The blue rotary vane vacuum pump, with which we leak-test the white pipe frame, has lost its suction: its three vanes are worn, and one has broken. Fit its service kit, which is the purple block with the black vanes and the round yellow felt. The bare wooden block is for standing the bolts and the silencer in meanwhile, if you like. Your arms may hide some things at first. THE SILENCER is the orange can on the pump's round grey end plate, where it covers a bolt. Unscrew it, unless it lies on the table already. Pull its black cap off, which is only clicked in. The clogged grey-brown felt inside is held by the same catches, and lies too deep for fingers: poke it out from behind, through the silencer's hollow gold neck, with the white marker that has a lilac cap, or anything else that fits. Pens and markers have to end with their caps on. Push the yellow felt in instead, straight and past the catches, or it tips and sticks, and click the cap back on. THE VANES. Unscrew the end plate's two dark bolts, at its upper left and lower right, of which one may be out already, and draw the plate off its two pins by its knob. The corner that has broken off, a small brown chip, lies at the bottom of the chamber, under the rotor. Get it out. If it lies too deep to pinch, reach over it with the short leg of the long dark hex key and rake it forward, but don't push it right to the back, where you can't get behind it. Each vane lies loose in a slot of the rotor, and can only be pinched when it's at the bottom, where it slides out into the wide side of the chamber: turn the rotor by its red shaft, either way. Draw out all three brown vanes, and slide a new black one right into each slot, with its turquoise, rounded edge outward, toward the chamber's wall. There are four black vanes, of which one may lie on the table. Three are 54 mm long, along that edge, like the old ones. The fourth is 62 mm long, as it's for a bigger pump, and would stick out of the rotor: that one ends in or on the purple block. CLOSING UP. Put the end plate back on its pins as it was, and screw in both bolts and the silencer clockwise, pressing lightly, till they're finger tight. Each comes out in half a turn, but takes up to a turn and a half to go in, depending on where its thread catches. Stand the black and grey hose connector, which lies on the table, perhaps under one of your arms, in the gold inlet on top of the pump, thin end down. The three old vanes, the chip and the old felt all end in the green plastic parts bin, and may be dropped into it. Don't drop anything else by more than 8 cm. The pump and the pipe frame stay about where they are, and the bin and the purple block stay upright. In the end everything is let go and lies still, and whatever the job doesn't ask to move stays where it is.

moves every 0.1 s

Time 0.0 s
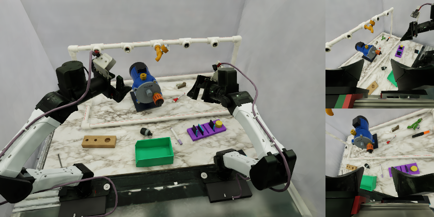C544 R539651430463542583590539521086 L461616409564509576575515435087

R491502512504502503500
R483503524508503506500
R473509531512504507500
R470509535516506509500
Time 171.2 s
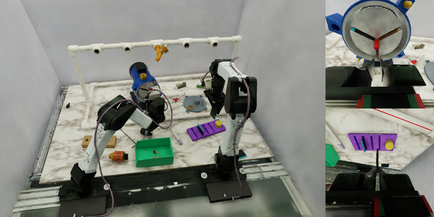C544 R567686435497600497594504535006 L480696473468501595595499532018

R506488498503500496495
R505491499502500497495
R504496500
R502500500
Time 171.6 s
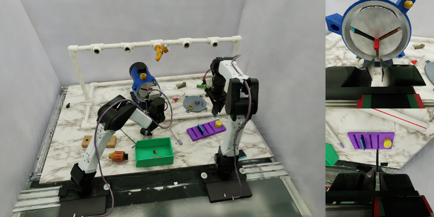C544 R568682434499600500594501535006 L480696473468501595595500532018

R501502500
R500502500
R500502501
R500502501
R500502501
R499502501
R499502501
R499502501
R500502500
R500502501
R500502501
R500502501
R500502501
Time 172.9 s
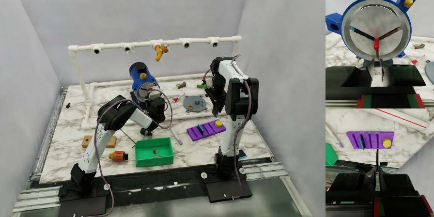C544 R568682434500600500594500535006 L480696473468501595595500532018

hold
hold
hold
L499500503
L498501506
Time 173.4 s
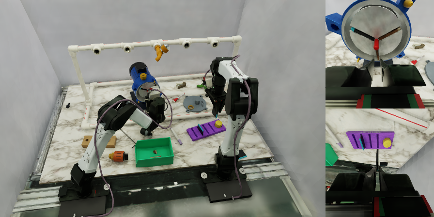C544 R568683434500600499594500535006 L480696473468501595595500532018

L497501507
L496503508
L496503508
L497503506
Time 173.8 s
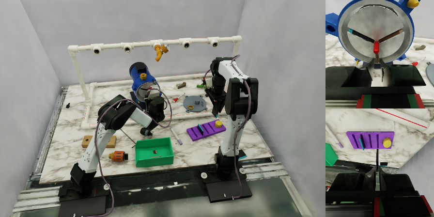C544 R568683434500600499594500535006 L479696476468501595595499532018

L498502504
L499502501
hold
hold
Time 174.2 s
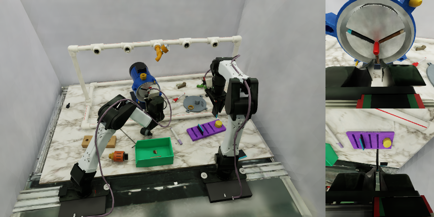C544 R568683434500600499594500535006 L479697476468501595595499532018

L499501500499500501482
L499501500499500501482
L499501500499500501490
L499501500499500501495
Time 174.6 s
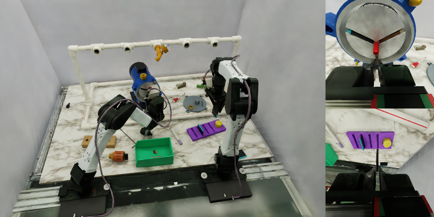C544 R568683434500600499594500535006 L479697476468501595595499532006

L499501500499500501495
L499501500499500501495
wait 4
L504501489
L508501477
L511502466
L512502457
L515502451
L514501451
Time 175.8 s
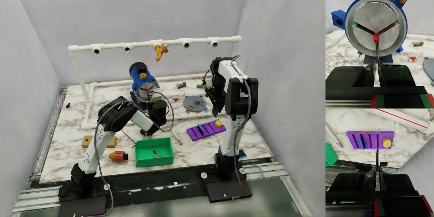C544 R568683434500600499594500535006 L482697467468501595595501532006

L511500449498501499495
L510497446496504498495
L506494456497503498495
L502482459498503494495
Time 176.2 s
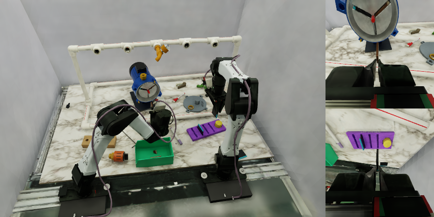C544 R568683434500600499594500535006 L486701454474507596597507525006

L499476459498504492495
L497479451496507493495
L500482462497505494495
L504485462496507494495
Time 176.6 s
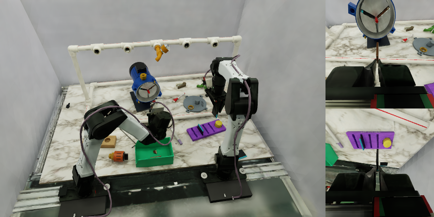C544 R568683434500600499594500535006 L486696442482513597598505518006

L502490460494508495495
L500491451492510496495
L501489461495508496495
L502488461495508495495
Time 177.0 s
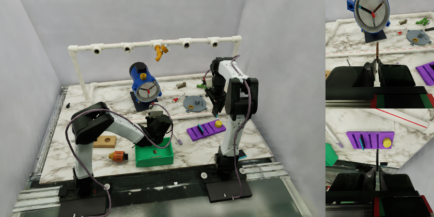C544 R568683434500600499594500535006 L488693431492521597600504508006

L499493460493508496495
L497495451491509498495
L499492461494507497495
L498491462493507497495
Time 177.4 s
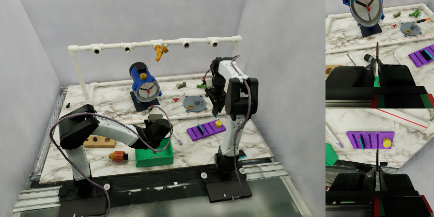C544 R568683434500600499594500535006 L489691419502529596600503497006

L496495461492507498495
L496495452490509499495
L498493461493507498495
L497493462493507498495
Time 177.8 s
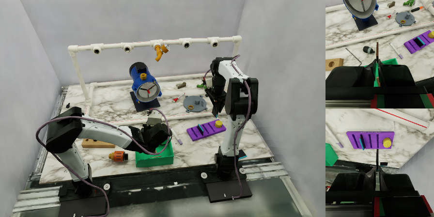C544 R568683434500600499594500535006 L489690408510538592599502488006

L496494466493506499495
L499491464493507498495
L502487465494507497495
L502486477497504496495
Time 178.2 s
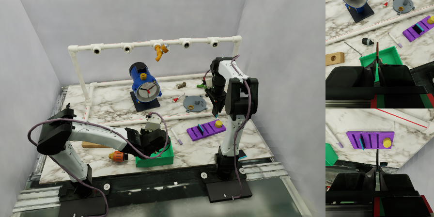C544 R568683434500600499594500535006 L488691398516547587598505480006

L503491484499502495495
L503495489500501495495
L504497489500501494495
L504498490501501495495
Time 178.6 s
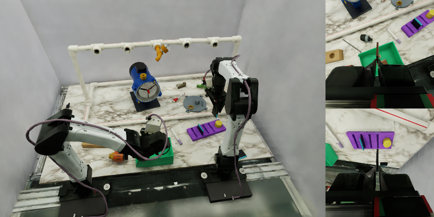C544 R568683434500600499594500535006 L488691393518551584597504477006

L503499492501501495495
L502500492501501496495
L501502492501501496495
L500504492501501497495
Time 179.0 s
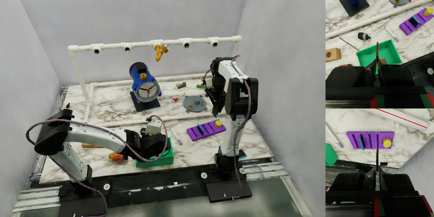C544 R568683434500600499594500535006 L489692391520552583597502475006

L499503494502501497495
L499500496502500497495
L499498498503500496495
L500496499503499496495
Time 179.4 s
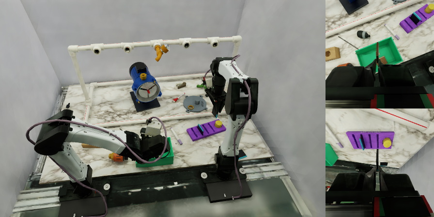C544 R568683434500600499594500535006 L488694390520553582597502474006

L500496499503499496495
L501495499503499496495
L501495499503499496495
L501495501503499496495
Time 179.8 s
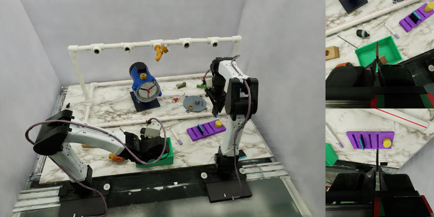C544 R568683434500600499594500535006 L488694389521553582596502474006

L501495503503499497495
L500496504503499498495
L500497503
L499498502
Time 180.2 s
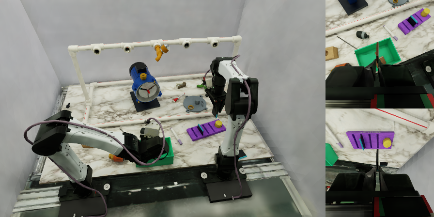C544 R568683434500600499594500535006 L489693390523551583597499475006

hold
hold
hold
hold
R487502500506500502495 L500509500
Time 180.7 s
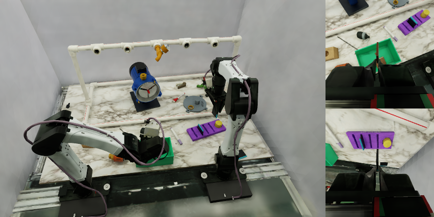C544 R568683434500600499594500535006 L489692390522550584597499475006

R474504501511499504495 L500518500
R461506501517499507495 L500522500
R452503505523499510495 L502523500
R459498509523501510495 L504519500
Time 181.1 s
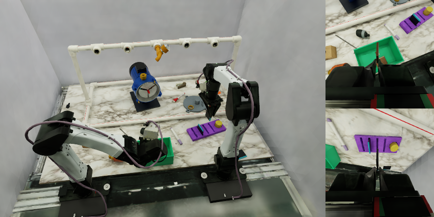C544 R558686432497600508592500540006 L488697390523550584597498475006

R458498513524503511495 L504516500
R456501515525504512495 L503515500
R462502513521503511495 L502512500
R458499514524503512495 L501511500
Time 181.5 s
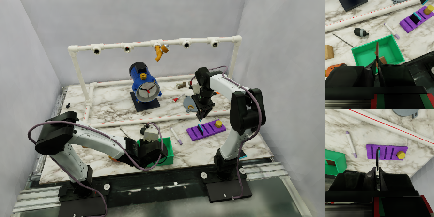C544 R547689432490596525591499540006 L488699390523550584597497475006

R456496519527504513495 L501509500
R463497517523504511495 L501508500
R459495517525503512495 L500509500500500503522
R458493522528505513495 L500509500500500503522
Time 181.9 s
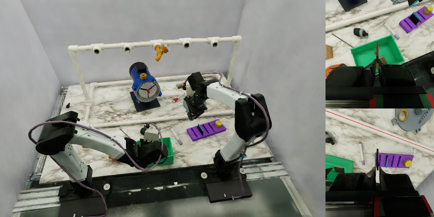C544 R536691432482590540591500541006 L489700390523549584597497475016

R467494519524505511495 L499508500500500503519
R462491519526505513495 L499505499
R459488524529506515495 L499502499
R454490523532506516495 L499502499
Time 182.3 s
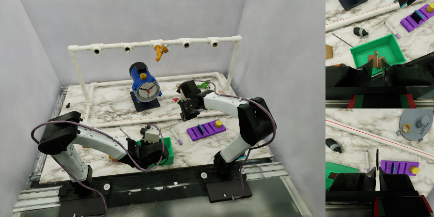C544 R527695433477580555591498541006 L489701390522550584597499475026

R449488522534505518495
R450483526536507519495
R451479528537508521495
R451478528537508521495
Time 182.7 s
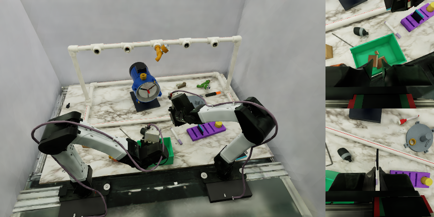C544 R515698433470565570590495542006 L488701390522550584597499475026

R453480527536509522495
R455478526536509522495 L500490500
R457473525537509523495 L500480500
R459468524538508524495 L500465500
